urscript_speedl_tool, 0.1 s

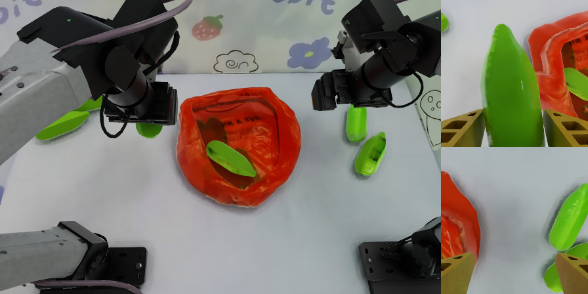R 255 505 367, -6 96 29, 99 3 11, 73. L -115 460 304, 2 94 33, 100 -1 -4, 50. Camera 644, 2 89 46, 100 -3 0

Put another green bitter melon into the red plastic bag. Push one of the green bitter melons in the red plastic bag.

speedl(in_tool([0.073, 0.118, 0.014, -0.15, -0.05, 0.44]), a=5) # right
rq_move(41) # right
speedl(in_tool([-0.049, 0.085, 0.036, 0.10, 0.01, -0.41]), a=5) # left
rq_move(148) # left
